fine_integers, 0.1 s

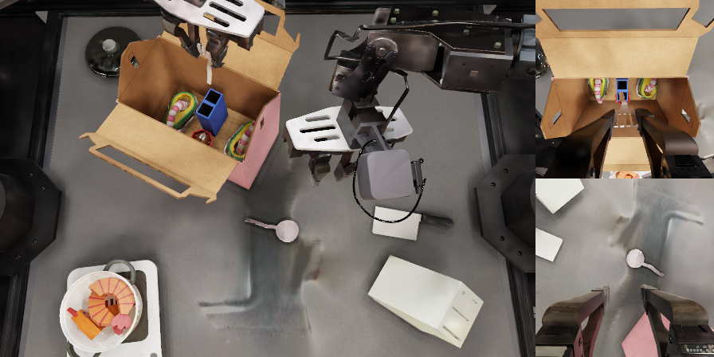R 24 -85 179, -38 12 -92, -21 95 22, 30. L 178 78 235, -4 2 -100, -47 -88 0, 21. Camera -107 -8 698, 24 1 -97, -1 -100 -1
2407,-8476,17926,3582,-27404,-2455,2984,17838,7820,23549,-30394,7536,698,2113

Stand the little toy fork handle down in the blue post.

1448,-7733,16348,6450,-27643,-1981,3046,17485,8224,21212,-30308,7561,902,0
